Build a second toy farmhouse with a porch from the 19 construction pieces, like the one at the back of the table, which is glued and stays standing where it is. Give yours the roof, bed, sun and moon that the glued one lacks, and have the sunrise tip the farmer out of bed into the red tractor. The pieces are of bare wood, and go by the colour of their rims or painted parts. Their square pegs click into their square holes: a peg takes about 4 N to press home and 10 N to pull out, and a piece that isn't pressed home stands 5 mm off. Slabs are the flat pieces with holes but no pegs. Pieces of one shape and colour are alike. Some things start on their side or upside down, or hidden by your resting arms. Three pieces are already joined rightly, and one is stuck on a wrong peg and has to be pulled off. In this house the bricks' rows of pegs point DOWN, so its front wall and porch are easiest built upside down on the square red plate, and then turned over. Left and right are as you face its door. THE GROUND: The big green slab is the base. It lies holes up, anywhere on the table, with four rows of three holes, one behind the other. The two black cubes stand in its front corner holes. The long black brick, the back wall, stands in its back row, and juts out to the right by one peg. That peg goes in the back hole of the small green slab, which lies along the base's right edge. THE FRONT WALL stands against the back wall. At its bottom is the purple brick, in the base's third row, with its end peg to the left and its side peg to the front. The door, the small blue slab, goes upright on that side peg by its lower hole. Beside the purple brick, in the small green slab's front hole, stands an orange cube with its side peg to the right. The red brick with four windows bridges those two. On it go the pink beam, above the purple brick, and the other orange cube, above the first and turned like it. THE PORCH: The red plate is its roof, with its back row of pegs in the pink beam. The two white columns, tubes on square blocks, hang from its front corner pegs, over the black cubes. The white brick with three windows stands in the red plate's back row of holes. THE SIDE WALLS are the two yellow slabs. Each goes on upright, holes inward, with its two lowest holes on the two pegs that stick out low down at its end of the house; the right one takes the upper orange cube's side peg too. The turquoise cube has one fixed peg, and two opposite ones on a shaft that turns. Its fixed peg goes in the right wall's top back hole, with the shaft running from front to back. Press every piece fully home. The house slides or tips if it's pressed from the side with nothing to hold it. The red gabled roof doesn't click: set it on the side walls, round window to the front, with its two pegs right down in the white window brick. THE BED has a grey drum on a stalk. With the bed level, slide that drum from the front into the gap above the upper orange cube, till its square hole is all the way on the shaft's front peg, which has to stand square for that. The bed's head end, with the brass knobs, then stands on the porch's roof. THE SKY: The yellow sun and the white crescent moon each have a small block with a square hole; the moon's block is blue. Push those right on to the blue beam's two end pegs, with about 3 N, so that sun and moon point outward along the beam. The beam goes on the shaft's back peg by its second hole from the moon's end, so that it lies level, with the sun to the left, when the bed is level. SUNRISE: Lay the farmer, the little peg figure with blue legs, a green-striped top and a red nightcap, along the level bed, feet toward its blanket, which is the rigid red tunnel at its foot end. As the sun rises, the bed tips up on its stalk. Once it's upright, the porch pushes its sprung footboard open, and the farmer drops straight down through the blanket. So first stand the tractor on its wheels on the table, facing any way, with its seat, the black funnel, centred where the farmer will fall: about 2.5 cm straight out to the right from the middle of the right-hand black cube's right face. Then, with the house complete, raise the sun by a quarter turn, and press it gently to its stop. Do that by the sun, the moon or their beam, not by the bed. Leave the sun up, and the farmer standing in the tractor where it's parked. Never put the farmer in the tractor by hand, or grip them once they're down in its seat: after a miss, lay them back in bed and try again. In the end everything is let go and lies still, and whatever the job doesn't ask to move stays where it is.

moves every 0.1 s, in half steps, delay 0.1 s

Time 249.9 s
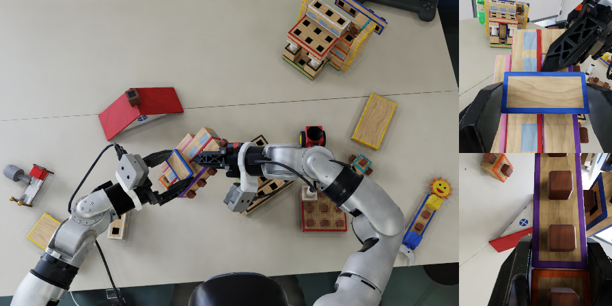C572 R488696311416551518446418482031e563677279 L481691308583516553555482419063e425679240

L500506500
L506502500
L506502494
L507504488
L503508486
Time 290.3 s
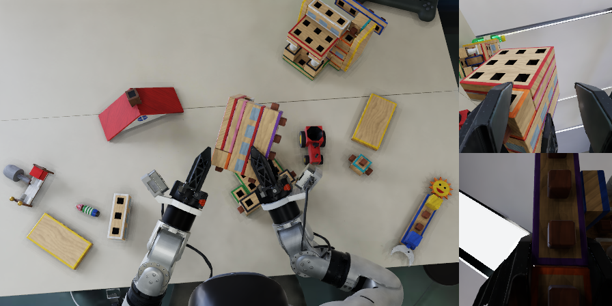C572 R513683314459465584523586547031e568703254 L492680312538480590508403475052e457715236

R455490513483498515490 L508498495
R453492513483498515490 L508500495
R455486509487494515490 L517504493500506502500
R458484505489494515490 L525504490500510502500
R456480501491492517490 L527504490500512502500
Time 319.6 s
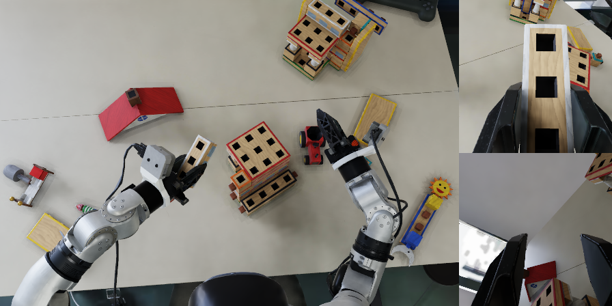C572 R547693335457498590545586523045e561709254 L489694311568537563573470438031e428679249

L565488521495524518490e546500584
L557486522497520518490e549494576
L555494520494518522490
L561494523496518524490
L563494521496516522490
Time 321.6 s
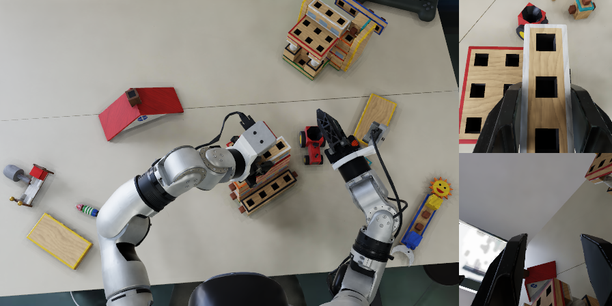C572 R547693335457498590545586523045e561709254 L521702315562571533555491417031e458674279

L506486502
L506486502
L506486502
L506486502
L504490502
L502494502
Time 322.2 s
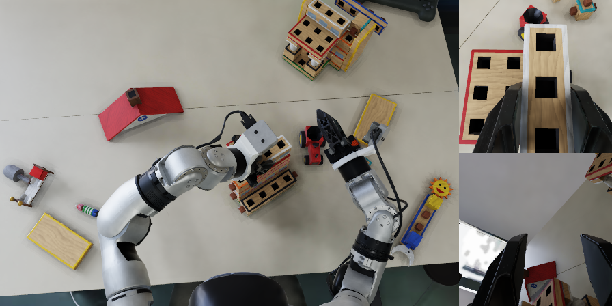C572 R547693335457498590545586523045e561709254 L521701315561571534555493417031e458674279

L502496502
L502496502
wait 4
L500498498500500496490
L502496496
L502500496
L500506496
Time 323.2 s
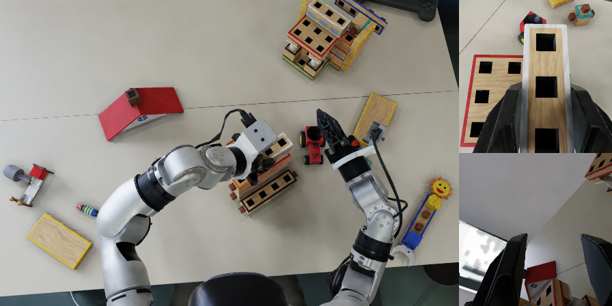C572 R547693335457498590545586523045e561709254 L522700316563569535555492417031e458674279

L500510494
L500512494
L500512494
L500508496
L500508496
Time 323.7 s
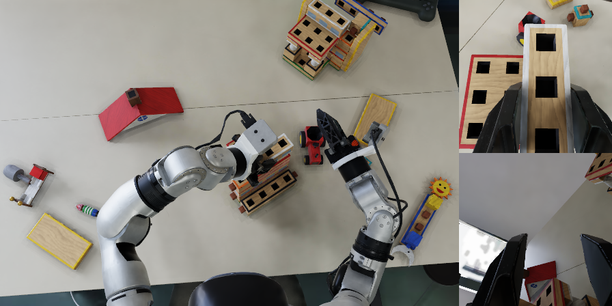C572 R547693335457498590545586523045e561709254 L522701316563569535555491417031e458674279

L498508496
L498508496
L498506496
L498504498
hold
hold
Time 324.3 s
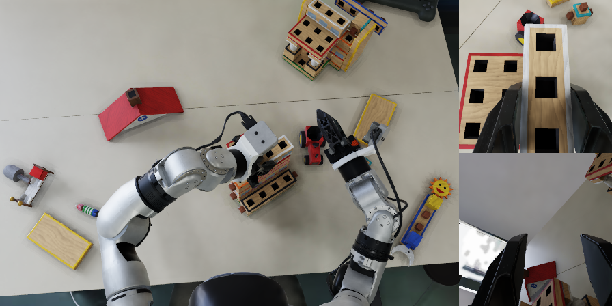C572 R547693335457498590545586523045e561709254 L522701315563569534555491417031e458675278

hold
hold
L498502502
L496504502
L498502502
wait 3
L504500500
L504502498
L504504498
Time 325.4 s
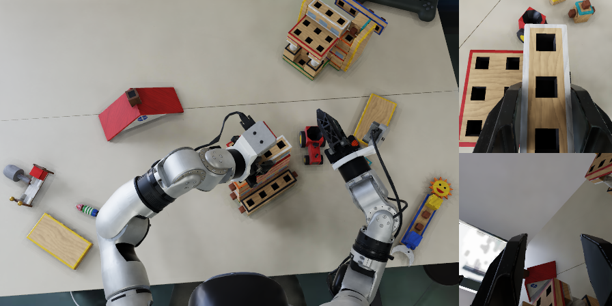C572 R547693335457498590545586523045e561709254 L522702315563570535555491417031e458675278

L502508498
L500506500
L498504502
L502502502
L506502502
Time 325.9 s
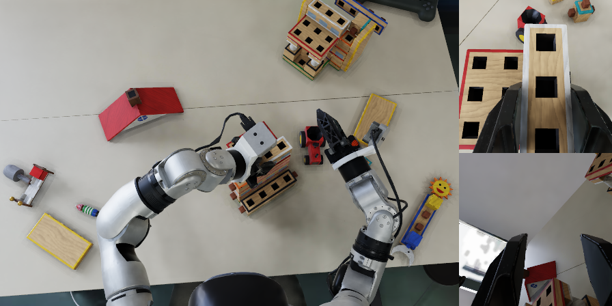C572 R547693335457498590545586523045e561709254 L522703315563569534555491417031e458675278

L504502496
L503500492
L497500492
L492498493
L496500498
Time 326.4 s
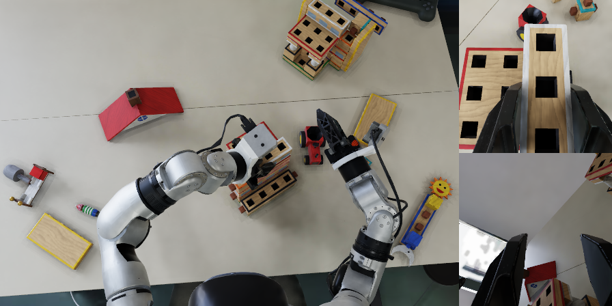C572 R547693335457498590545586523045e561709254 L522704315562570536555493417031e458676278

L504504502
L506508502
L504510504
L504508498500500502490
L506508494504500504490
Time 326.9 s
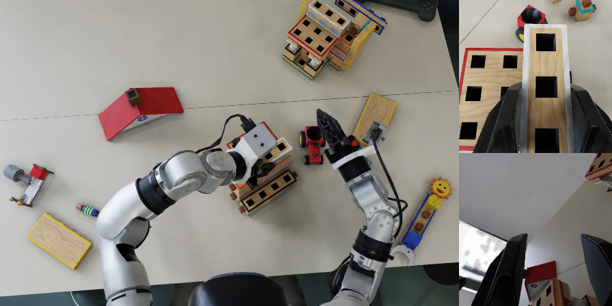C572 R547693335457498590545586523045e561709254 L522704315563569535555492417031e458676278

L507508490508500507490
L509510485510502507490
L505518484504502506490
L503524486
L499532486492502505490
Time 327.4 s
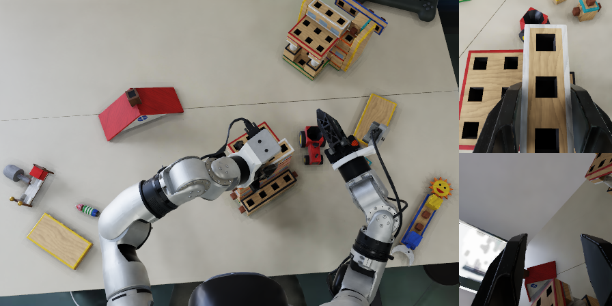C572 R547693335457498590545586523045e561709254 L523704315561568540555500417031e458677278

L495538486491502507490
L491544485489502509490
L489548485489502509490
L482568479483500515490
L474586474478500520490
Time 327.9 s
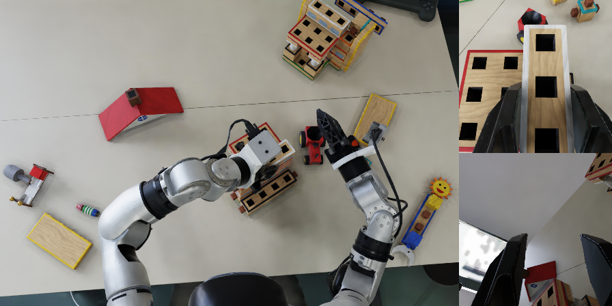C572 R547693335457498590545586523045e561709254 L524705314562567540555498417031e458678278

L472584474478500522490
L500500500500500500490
L500500500500500500490
L498500498
hold
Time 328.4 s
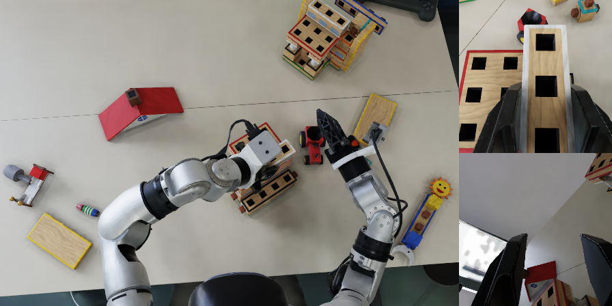C572 R547693335457498590545586523045e561709254 L524705314562567540555499417031e458678278

L498506498
L500506496
L500506496
L499514492494502504490
L495522490492502505490
L493530487491502507490
L491536483489502509490
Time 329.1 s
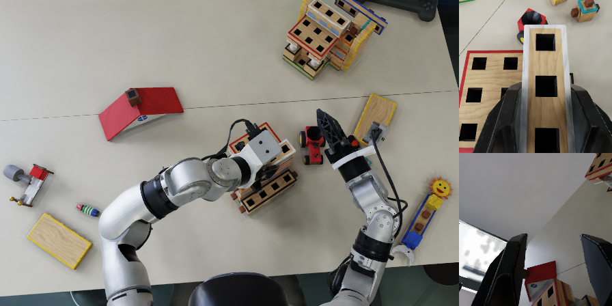C572 R547693335457498590545586523045e561709254 L524705314562568540555499416031e458678278

L489544481487502511490
L488548479485502513490
L478568472481502517490
L468586470476500522490
L470584468478502522490
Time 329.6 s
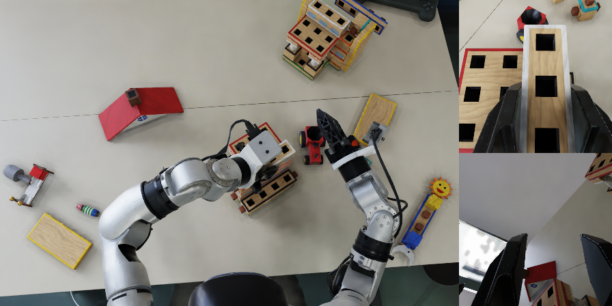C572 R547693335457498590545586523045e561709254 L524706314562568539555498417031e458678278

L470574470480502523490
L470572472480502521490
L485536483489502511490
L500498494498502502490
L501502492
L499506490
L497508492
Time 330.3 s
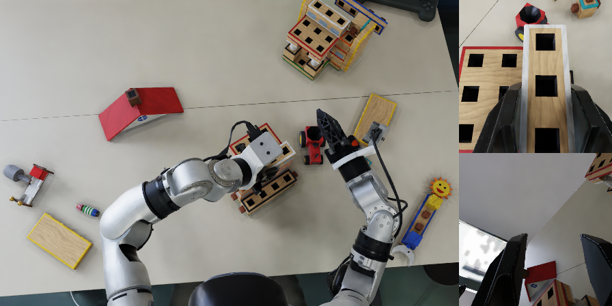C572 R547693335457498590545586523045e561709254 L524706314561569539555499417031e458678278

L496510494
L494510494
L494510494
L497508492
L496508494
L496508494
L498508496
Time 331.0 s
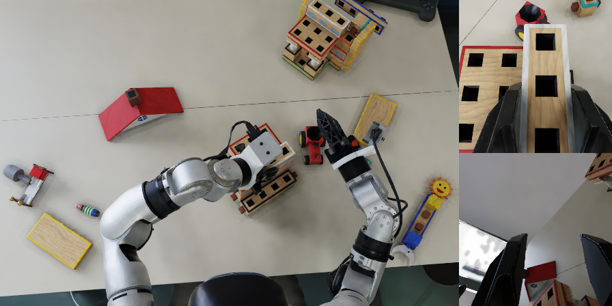C572 R547693335457498590545586523045e561709254 L524706314561570539555498417031e458678278

L498506496
L498506496
L500506494
L500506496
L498506496
L500506496
L500506496
L498506496
L500504496
L500506496
L496510496
L496516494496500504490
L495520492496500506490
L491524491493500508490
L491528489493502508490
L489532487491502507490
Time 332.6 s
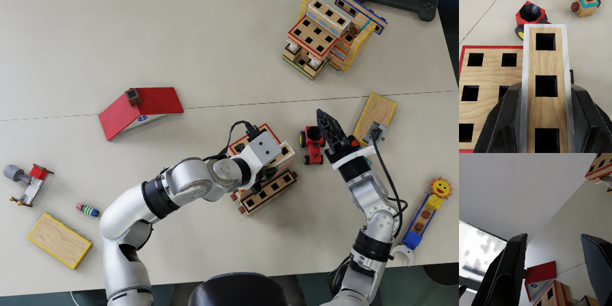C572 R547693335457498590545586523045e561709254 L523707314561569538555497417031e458678278

L481554481487502513490
L474574474483502519490
L474574474482502521490
L476568476484502521490
L472568478486500521490
L487530491495500510490
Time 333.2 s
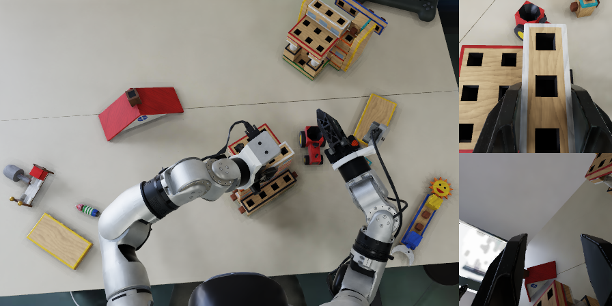C572 R547693335457498590545586523045e561709254 L523707314561569538555497417031e458678278

L502490502506500500490
L502494500
hold
L500504498
L500506498
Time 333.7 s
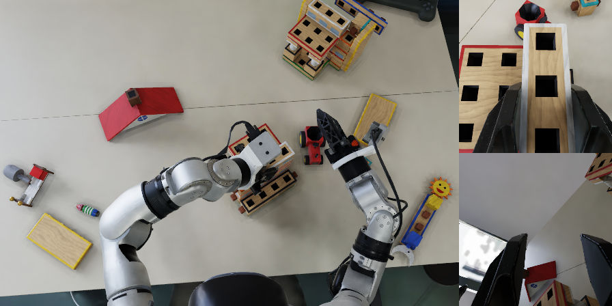C572 R547693335457498590545586523045e561709254 L523707314561570538555498417031e458678278

L500504498
L500504498
L500504498
L500504498
L500504498
L500504498
L500504498
L500504498
L500504498
L498510496498500502490
L496514496496500504490
L494518494496500506490
L492524493494500506490
L493526489493502508490
L491530489493502508490
L481552481487502513490
L476570476483502519490
L476572476483500519490
L473566480485500519490
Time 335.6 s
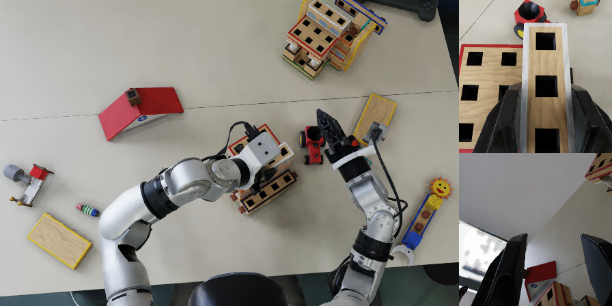C572 R547693335457498590545586523045e561709254 L523707313561571537554497416032e458678278

L500500500500500500490
L500500500500500500490
L498506498
L498508498
L498508498
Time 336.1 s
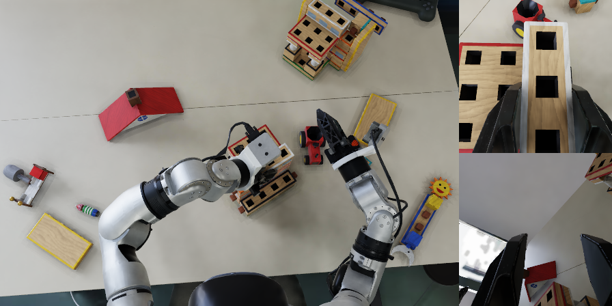C572 R547693335457498590545586523045e561709254 L523707313561570537554497416031e458678278

L498508498
L498508498
L498508498
L498508498
L498508498
L498508498
L498508498498500502514
L498508498498500502514
L500502502500498498510
L497504508
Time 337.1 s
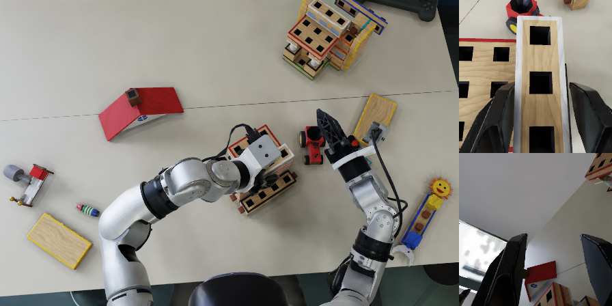C572 R547693335457498590545586523045e561709254 L523708311562571533553494415043e457678278

L497504508
L495504510
L495504510
L495504510
L495504510
L495504510
L495504510
L495504510
L495504510
L495504510504496502500
L495504510504496502500
L495504510
L495504510
L495504510
L495504508
L495504510
L484490503
L472476496
L463462487
L465450489506496498500
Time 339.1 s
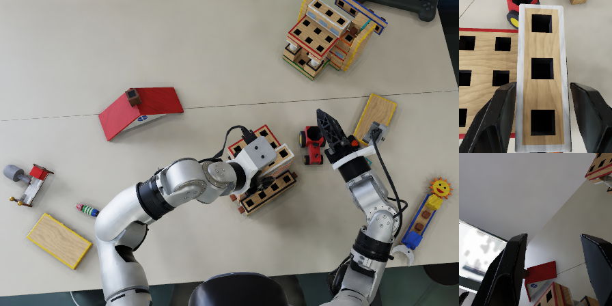C572 R547693335457498590545586523045e561709254 L518708309558575532554494416044e456678277

L484452497508498495500
L501458508511498493500
L509468515511496493500
L509468519511496493500
L509468519513496491500
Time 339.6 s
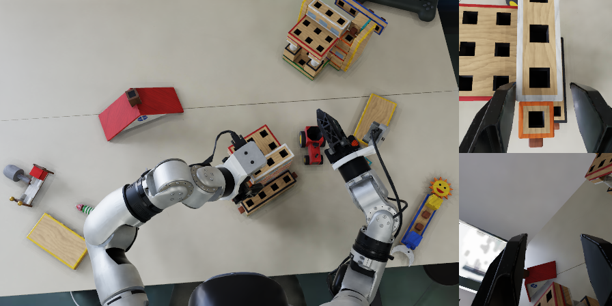C572 R547693335457498590545586523045e561709254 L515706306558576530553493415044e452676276

L509468521513496493500
L507474519511496493500
L503486512506496496500
L501494508
L500498504
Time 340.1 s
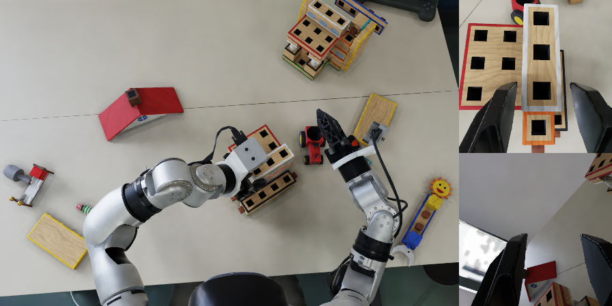C572 R547693335457498590545586523045e562709253 L516702308560572535554495416044e452676276

hold
hold
R505508482497502486500
R512516467494502471500
R514524453493502461500
R512524451493502459500
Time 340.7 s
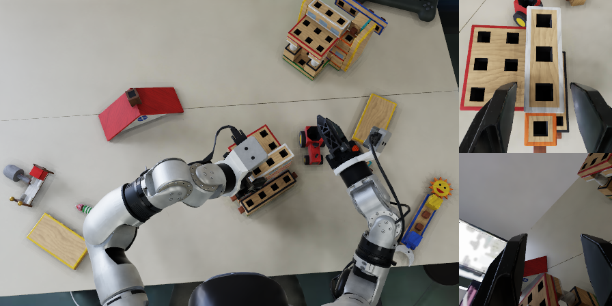C572 R548696330458506591556580520045e563709250 L516702309560572535555495416044e452676276

R510528453493504459500
R511532455493504457500
R509538457493506457500
R509540457491504455500
R505542460491504455500
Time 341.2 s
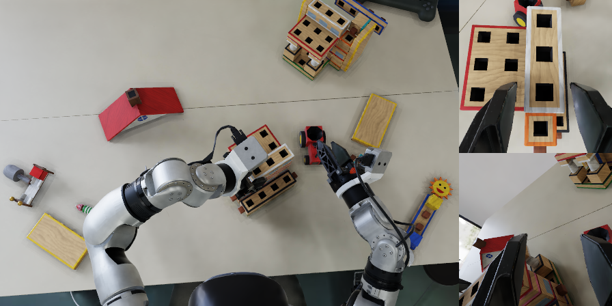C572 R550702321464522591576563516045e566709241 L516702309560572535555495416044e452676276

R503546464491504455500
R504548468491506457500
R504550472491506457500
R504550478491506457500
R503550482491506457500
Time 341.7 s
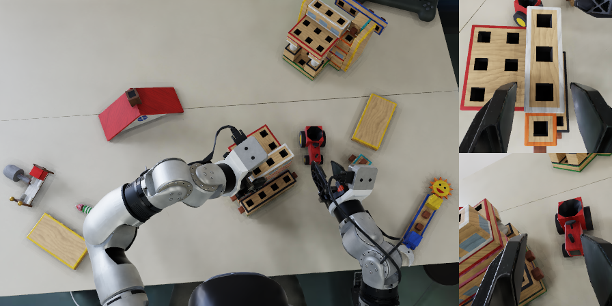C572 R549712314476538589594534511045e567709234 L516702309560572535555495416044e452676276

R505536488494504471500
R506532494494504475500
R506530498494506475500
R506532498494506471500
R506520498495504480500
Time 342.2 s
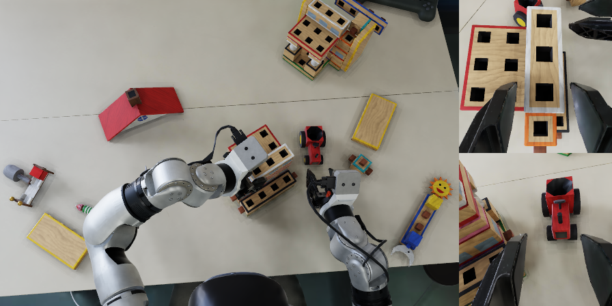C572 R549718313485545588598516508045e567709233 L516702309560572535555495416044e452676276

R506518500495502484500
R508516503495502484500
R508520505495504482500
R508524505495504480500
R508522505495504480500
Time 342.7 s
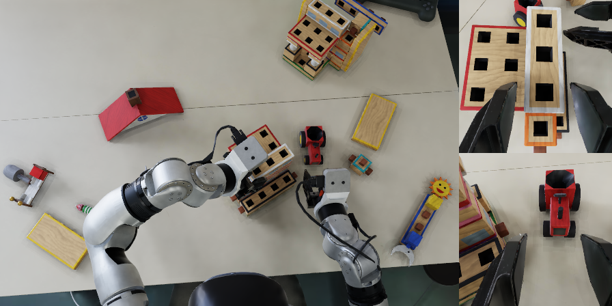C572 R548722314491549587600504508045e567709235 L516702309560572535555495416044e452676276

R508516503495504486500
R510510499497504492500
R510508497
R508506497
R508506497
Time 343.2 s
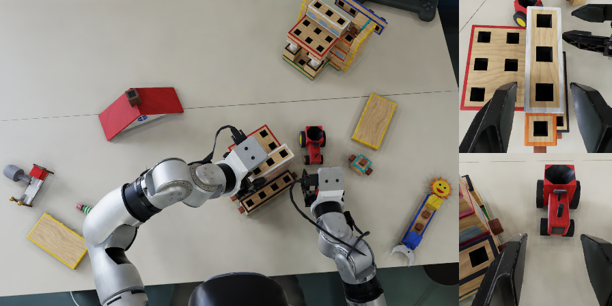C572 R548723314494550586600499508045e566709236 L516702309560572535555495416044e452676276

R508506497
R506506496
R504504498
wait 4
R503510518500502502500
R506518531500506504500
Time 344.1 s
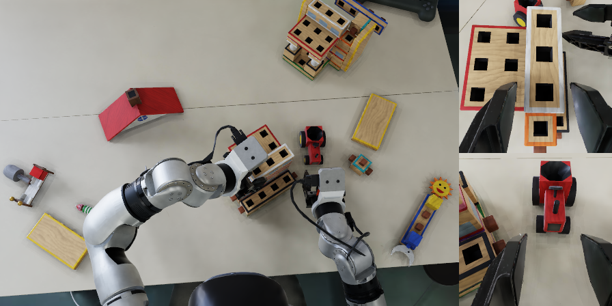C572 R550725314497552586600497506045e566710237 L516702309560572535555495416044e452676276

R506514531502506504500
R500512526
R498510526
R496506524
R497504520
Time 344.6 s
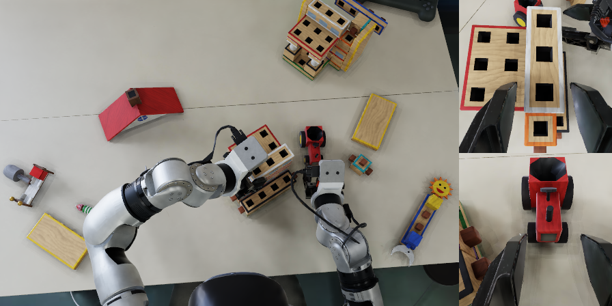C572 R551728319499552585600498502045e565710240 L516702309560572535555495416044e452676276

R497502518
R497502520
R497500520
R495500520
R495500520
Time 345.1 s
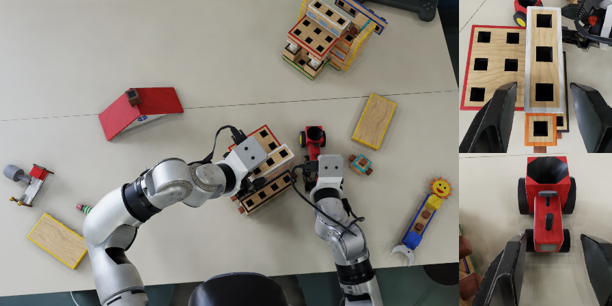C572 R551730323499552585600498502045e564710242 L516702309560572535555495416044e452676276

R495498514504498502465
R495496508502498500465
R498496504502498500479
R498498504500498500489
R498498504500498500489
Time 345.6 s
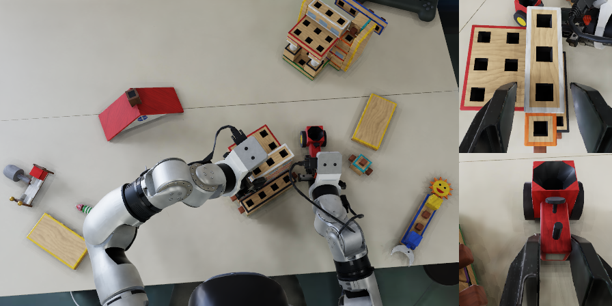C572 R550730324497551586600499503022e564710243 L516702309560572535555495416044e452676276

R500498504500500500489
hold
hold
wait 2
R500472500 L466472496502496498500
R500446500 L432444491504490498500
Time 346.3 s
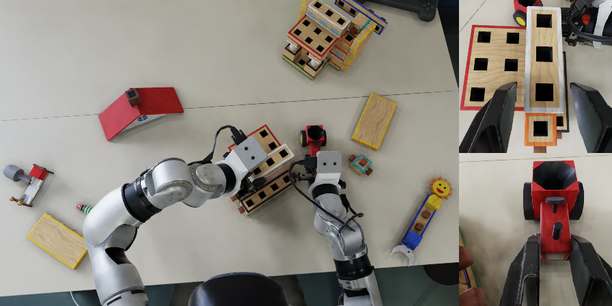C572 R550730324497552586600499504022e564710244 L516701309560572536555495417044e451675276

R500420506510500501490 L419442484504490496500
R501408516518500501490 L425454484502492496500
R503412516520502503490 L433464489502494496500
R489414517520502505490 L430474493502494496500
R477416516522500506490 L426480497502494496500
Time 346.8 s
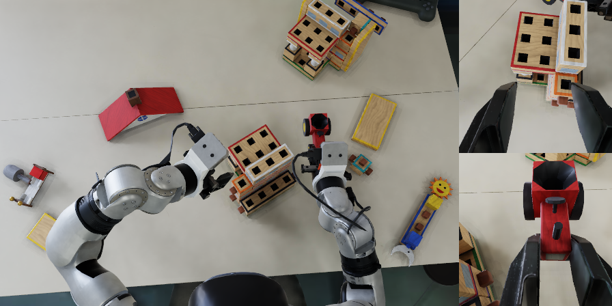C572 R550716326497546589600499504022e564709249 L498692308557570543563497422044e439671268

R467420514520498507490 L420482502504492498500e454486446
R459428511518498507490 L419488506506492498500e458484443
R449432510517498509490 L417492508506490498500
R445436510515498509490 L421496508506492496500
R437444509511498509490 L419496512508490499500
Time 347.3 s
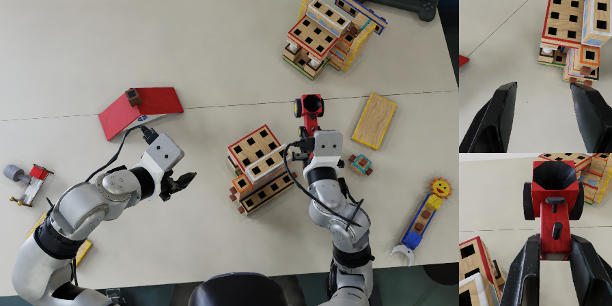C572 R542700330495534594600503505022e559708257 L481690308556568547567496426044e430668256

R431452509507496509490 L421500512508490499500
R433462507506494506490 L427500513508490499500
R452476504504496504490 L445498512506492498500
R458486503 L455500511506492498500
R456488503500498504490 L457506511506490498500
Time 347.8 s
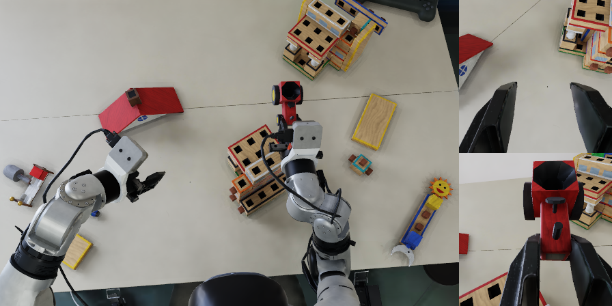C572 R529691331492529595600507506022e549706265 L467692309555565552571497430044e426667245

R456486505 L455510509504490498500
R464488503 L463504511506492498500
R472490504500498502490 L467502510506492498500
R474490502 L471502508504492500500
R474490502 L471500506504492500500
